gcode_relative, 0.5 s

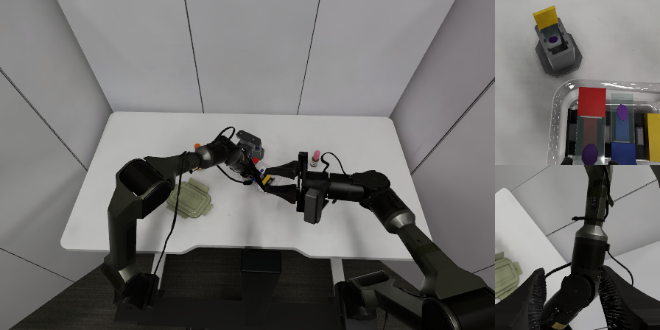R 182 -50 338, 16 97 -17, 48 7 87, 38. L 377 15 82, 34 -23 -91, -55 -84 0, 21. Camera -162 -14 910, 56 3 -83, 5 -100 0

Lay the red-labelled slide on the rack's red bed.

T1 G91 G1 X0.0 Y0.0 Z0.0 A0.0 B0.0 C0.0 S38.4
T2 G91 G1 X-1.4 Y-2.0 Z-16.5 A0.4 B0.1 C0.8 S9.1
